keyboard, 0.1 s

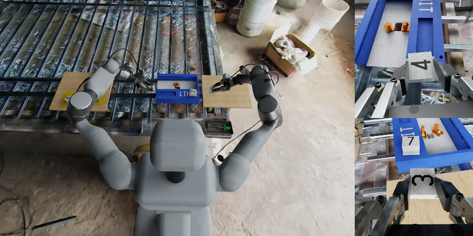R 268 1011 839, -75 65 13, 17 0 99, 38. L -148 1018 843, 69 71 10, 14 0 -99, 38. Camera 1206, 2 86 51, 100 -3 0

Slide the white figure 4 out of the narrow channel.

R> x38 L> d11 w1 q4 x38
